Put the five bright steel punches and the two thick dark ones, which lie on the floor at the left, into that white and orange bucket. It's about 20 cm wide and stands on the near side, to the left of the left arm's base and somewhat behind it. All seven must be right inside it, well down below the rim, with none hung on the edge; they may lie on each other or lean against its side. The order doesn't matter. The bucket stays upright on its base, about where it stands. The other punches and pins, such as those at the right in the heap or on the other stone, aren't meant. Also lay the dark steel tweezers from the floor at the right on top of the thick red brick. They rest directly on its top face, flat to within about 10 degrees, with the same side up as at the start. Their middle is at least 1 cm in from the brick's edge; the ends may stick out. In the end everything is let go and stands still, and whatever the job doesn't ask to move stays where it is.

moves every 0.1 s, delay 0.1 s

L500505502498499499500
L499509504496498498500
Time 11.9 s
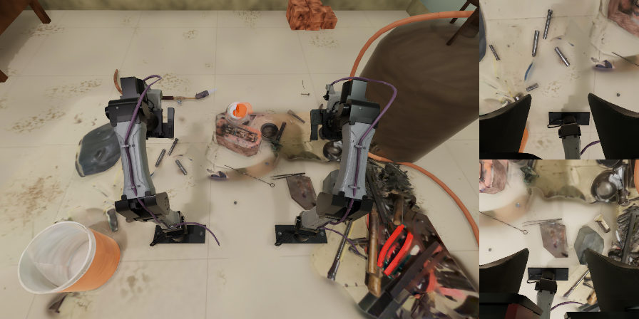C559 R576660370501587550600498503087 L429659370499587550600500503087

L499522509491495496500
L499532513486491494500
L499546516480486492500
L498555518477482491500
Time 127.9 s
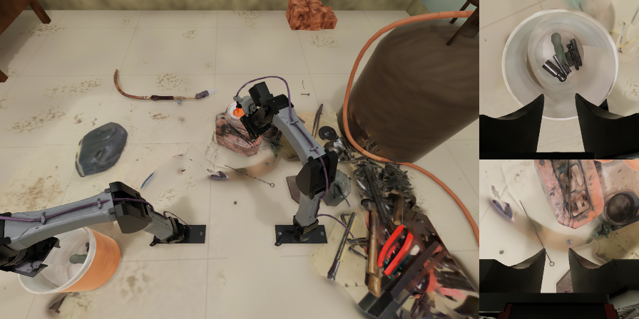C559 R515685390469589535572498569035 L364671271459590514528498596047

done
